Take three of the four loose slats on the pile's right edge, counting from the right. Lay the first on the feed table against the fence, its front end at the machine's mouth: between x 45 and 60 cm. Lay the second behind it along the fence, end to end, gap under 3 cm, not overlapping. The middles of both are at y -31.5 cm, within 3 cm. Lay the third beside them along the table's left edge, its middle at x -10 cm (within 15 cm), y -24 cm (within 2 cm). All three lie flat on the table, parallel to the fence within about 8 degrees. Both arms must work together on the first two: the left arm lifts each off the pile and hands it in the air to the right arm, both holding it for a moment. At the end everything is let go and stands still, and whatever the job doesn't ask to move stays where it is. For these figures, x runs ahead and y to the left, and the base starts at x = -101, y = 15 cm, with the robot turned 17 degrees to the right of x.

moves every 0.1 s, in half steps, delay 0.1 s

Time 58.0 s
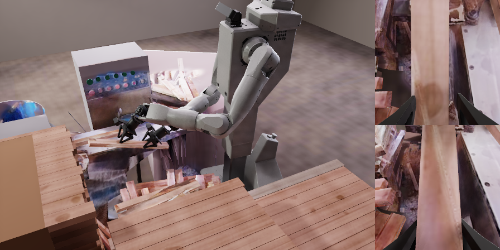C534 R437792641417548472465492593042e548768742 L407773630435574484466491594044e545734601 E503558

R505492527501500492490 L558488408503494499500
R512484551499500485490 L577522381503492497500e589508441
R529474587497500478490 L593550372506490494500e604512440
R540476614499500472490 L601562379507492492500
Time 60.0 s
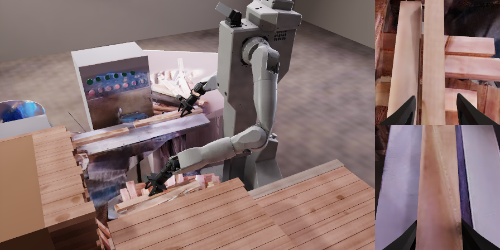C534 R490791720438573473460501592042e595754816 L449817568436576490456475586044e586739582 E503558

R502502507 L504506499
R500502506 L504504501
R500502506 L506504502
R500502506 L506506502
R502502507 L506506500
R502502507 L504506499
R500502506 L504506499
R500500506 L504504501
R500500506 L506506502
R500500506 L506506502
R501500504 L504506499
R487514500 L501508503
R478522496501502496490 L501510504
R474520495 L501510504
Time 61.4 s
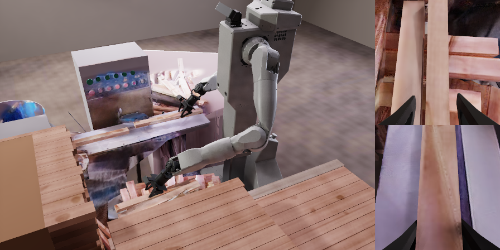C534 R489793720438574473461501592042e595754816 L449817568436576489456475586044e586739583 E503558

R479518494e469506497 L499508502
R483514494e469500504 L497508501
R486514497 L497508501
R485510505 L499508504
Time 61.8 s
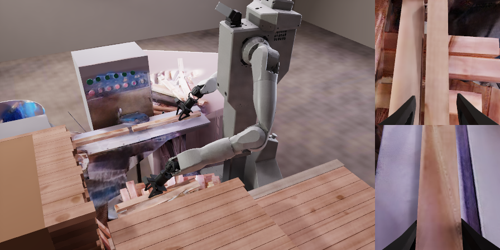C534 R486797718439574472461502592042e591756814 L448818568436576489455475586044e585740583 E503558

R490510503 L501508504
R495514502 L499508504
R497516501 L499510504
R499512504e483494511 L499508504498502499500
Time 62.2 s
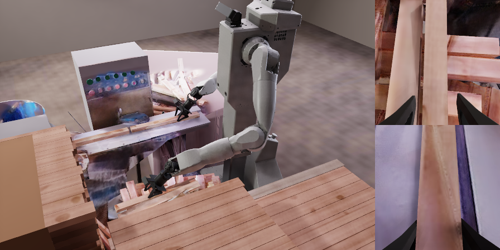C534 R484799718438574473462501592042e589756814 L448819568436576489455475586044e584740584 E503558

R499506504e485494512 L501506503
R496500505 L503504499
R498502506
R501502504
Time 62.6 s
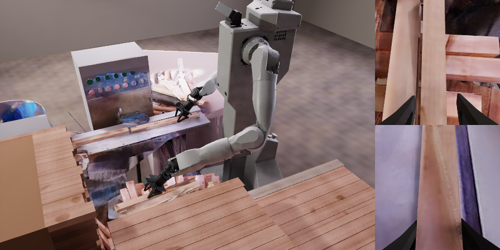C534 R484800718439574473461501592042e588756816 L447820569436576490456475586044e584740584 E503558

R501502504 L503502499
R501502504 L504502501
R501502504
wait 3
R499500502503502499515 L502506501
R499498502503502499515 L499508502
R500492500513498505514 L499512504
R501490496524496509500 L499510504
